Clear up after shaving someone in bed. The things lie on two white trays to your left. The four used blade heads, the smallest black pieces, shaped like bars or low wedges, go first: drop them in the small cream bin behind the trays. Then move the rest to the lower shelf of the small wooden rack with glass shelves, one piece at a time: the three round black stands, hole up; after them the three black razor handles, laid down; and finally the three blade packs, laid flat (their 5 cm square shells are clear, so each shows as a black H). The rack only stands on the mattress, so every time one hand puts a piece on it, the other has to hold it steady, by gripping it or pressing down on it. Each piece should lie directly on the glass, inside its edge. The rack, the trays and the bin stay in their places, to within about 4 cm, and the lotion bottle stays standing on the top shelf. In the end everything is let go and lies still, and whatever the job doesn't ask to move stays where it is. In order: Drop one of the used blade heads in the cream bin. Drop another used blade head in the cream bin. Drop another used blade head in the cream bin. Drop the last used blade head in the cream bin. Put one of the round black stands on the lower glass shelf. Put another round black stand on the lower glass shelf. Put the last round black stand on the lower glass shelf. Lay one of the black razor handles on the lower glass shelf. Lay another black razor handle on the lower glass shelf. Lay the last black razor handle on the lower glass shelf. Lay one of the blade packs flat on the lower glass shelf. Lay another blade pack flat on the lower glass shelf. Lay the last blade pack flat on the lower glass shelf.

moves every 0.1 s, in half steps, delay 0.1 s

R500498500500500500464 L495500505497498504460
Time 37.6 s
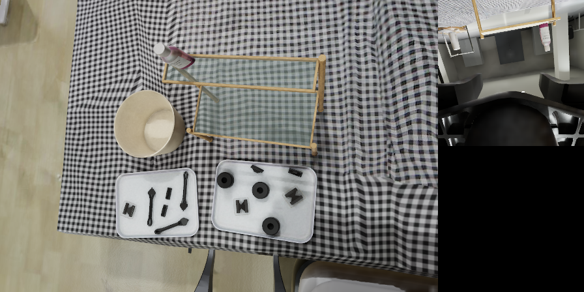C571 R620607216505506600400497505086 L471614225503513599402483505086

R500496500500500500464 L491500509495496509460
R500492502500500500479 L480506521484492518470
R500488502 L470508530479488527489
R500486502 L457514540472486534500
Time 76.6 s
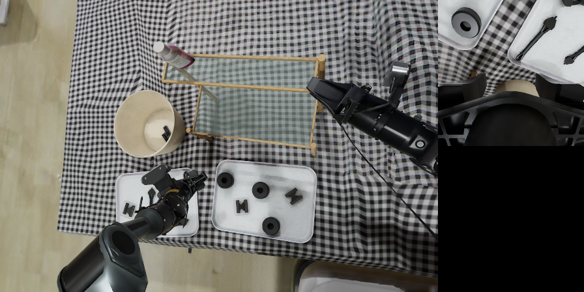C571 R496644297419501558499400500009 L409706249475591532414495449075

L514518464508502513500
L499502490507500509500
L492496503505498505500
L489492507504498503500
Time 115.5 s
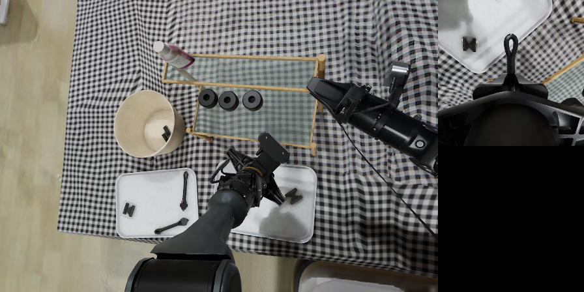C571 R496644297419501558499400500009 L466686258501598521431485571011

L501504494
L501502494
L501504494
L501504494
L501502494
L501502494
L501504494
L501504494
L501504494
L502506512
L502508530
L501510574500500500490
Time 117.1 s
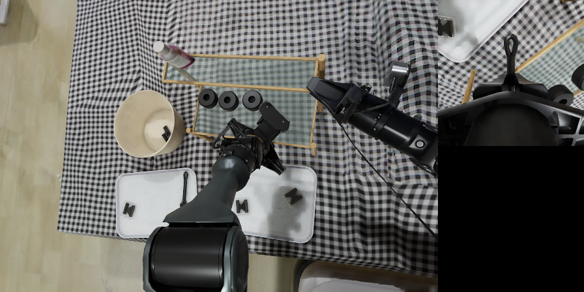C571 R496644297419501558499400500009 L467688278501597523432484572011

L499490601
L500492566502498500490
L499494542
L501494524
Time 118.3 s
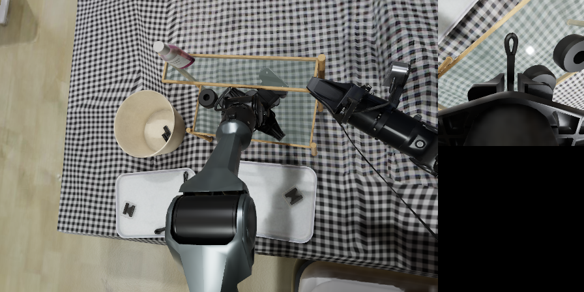C571 R496644297419501558499400500009 L467691294501598522432484571019

L499474508
L499462504502500500500
L499458494504498499500
L498458484
L499474444
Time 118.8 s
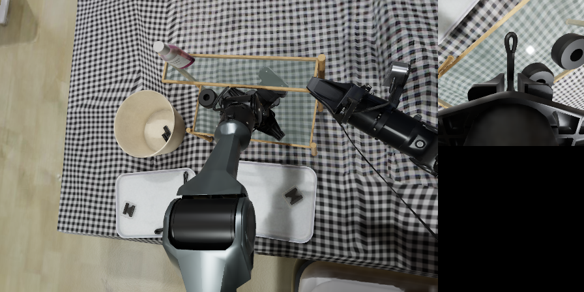C571 R496644297419501558499400500009 L467688293501598522432485572019

L501486413
L493498386504496499500
L484502373504492499500
L457512383506482499500
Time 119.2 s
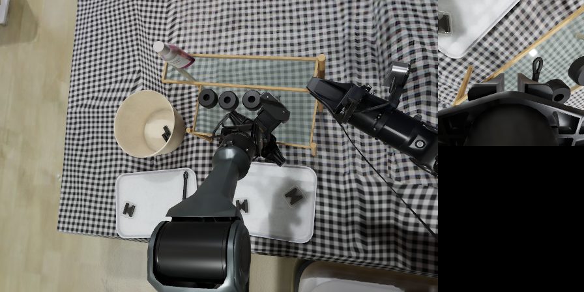C571 R496644297419501558499400500009 L467687276501598520432486572019

L432522394506474499500
L399538406506462501500
L379550409506456501500
L368554410506452501516
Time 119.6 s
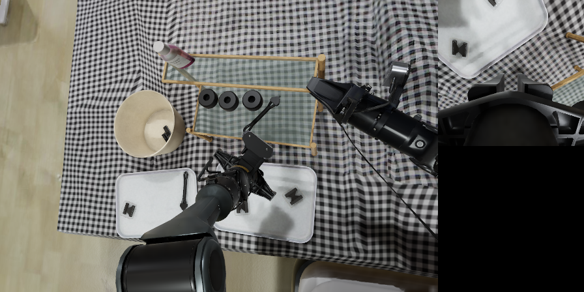C571 R496644297419501558499400500009 L456691258498598522422485560019

L365558406504450501516
L364556411504450503508
L362556413505450505500
L362556411505450505500
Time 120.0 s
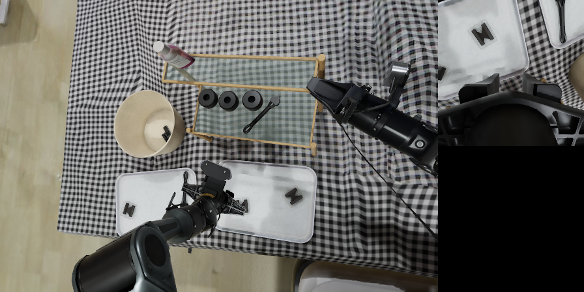C571 R496644297419501558499400500009 L433700244490597523408483534035

L361554409503450506500
L371548420503454506500
L382542428505460507500
L418534446502470504500
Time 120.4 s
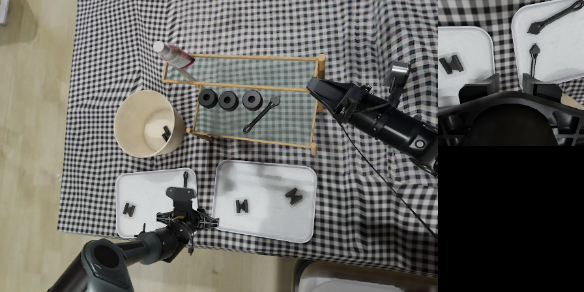C571 R496644297419501558499400500009 L409709228481596520402480503035

L446526458500480502500
L475514479500492500500
L491508491
L499506496
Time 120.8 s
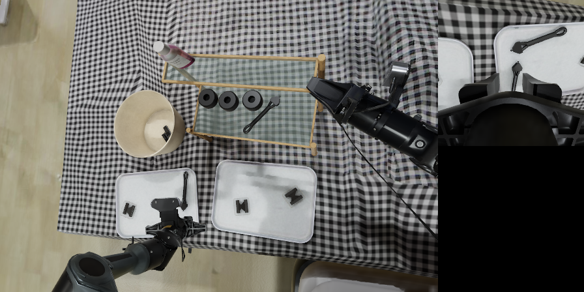C571 R496644297419501558499400500009 L403712224478596518402479495035

L501506496
L501504496
L501504496
L501504496
L501504496
L501504496
L499504496
L499504496
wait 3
L497508510
L493516523500502498500
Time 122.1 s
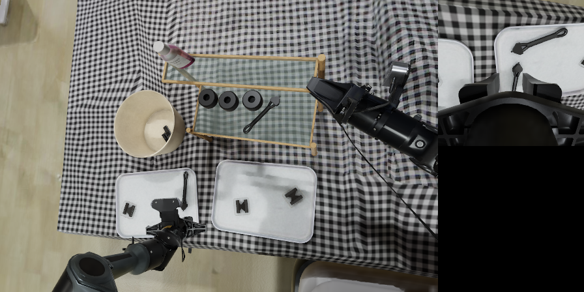C571 R496644297419501558499400500009 L403712224479596518402480495035

L479530555500506498500
L470540584500512498500
L465546601500514500500
L465548603500514500500
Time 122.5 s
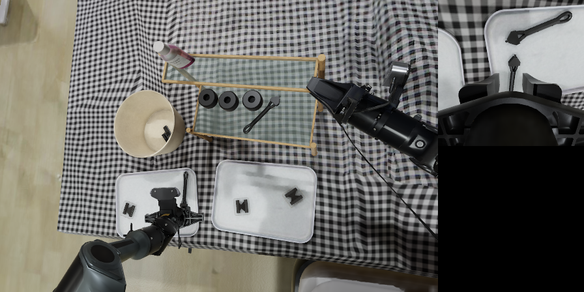C571 R496644297419501558499400500009 L397719235480596519402480500035

L476548578500510498500
L483546555500508498500
L490544532500506502500
L491540521502506504500
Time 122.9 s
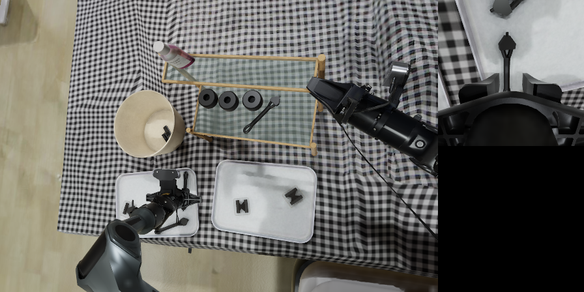C571 R496644297419501558499400500009 L394728244482596520402481504035

L492526513
L487514512504500503500
L483500512505498505466
L485498512505498505466
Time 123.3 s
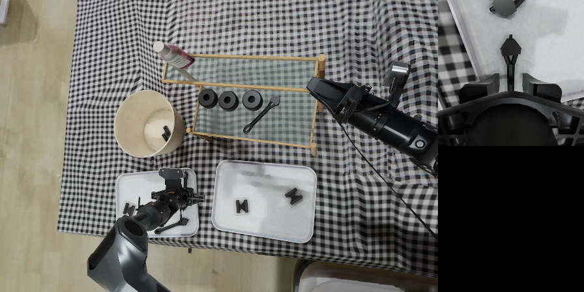C571 R496644297419501558499400500009 L394734245483596520402481507020

L491480505502498504481
L494464503500498502490
L507438505500502502490
L516416512502506502490
